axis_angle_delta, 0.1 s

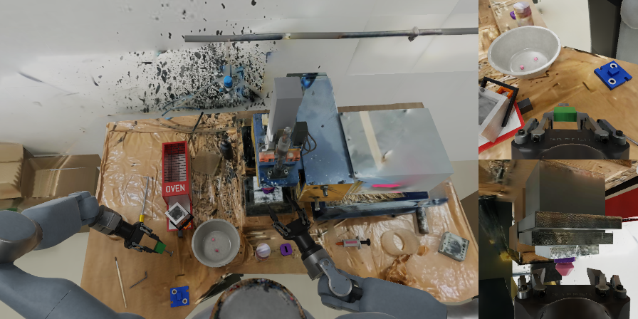R 396 -122 240, 90 42 -9, -42 91 0, 64. L 316 283 68, -24 -62 -75, -91 42 -5, 34. Camera 48 24 1187, 47 -3 -88, -5 -100 1

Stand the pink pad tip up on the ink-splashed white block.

right position: 0.0 0.0 0.0; rotation: 0.48 -0.41 -0.78 0.1; gripper: 6.5
left position: 0.1 0.3 -0.6; rotation: -0.43 0.66 0.61 4.1; gripper: 0.0
